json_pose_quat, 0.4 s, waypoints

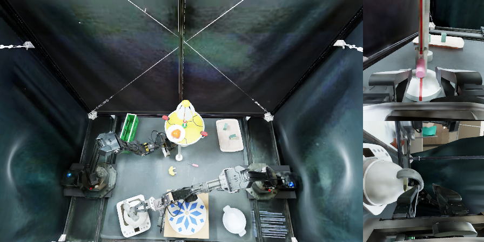R -164 221 174, -34 94 -9, -4 8 100, 35. L 234 16 64, 37 -91 -15, -93 -38 1, 35. Camera -204 -2 1250, 43 0 -90, 1 -100 1
{"right": {"position": [-0.164, 0.221, 0.174], "rotation": [0.115, 0.131, -0.725, -0.666], "gripper": 0.035}, "left": {"position": [0.234, 0.016, 0.064], "rotation": [0.365, 0.632, -0.420, 0.539], "gripper": 0.035}}

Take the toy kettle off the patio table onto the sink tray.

{"right": {"position": [-0.149, 0.210, 0.254], "rotation": [0.118, 0.110, -0.730, -0.664], "gripper": 0.036}, "left": {"position": [0.232, 0.016, 0.061], "rotation": [0.364, 0.630, -0.426, 0.538], "gripper": 0.034}}
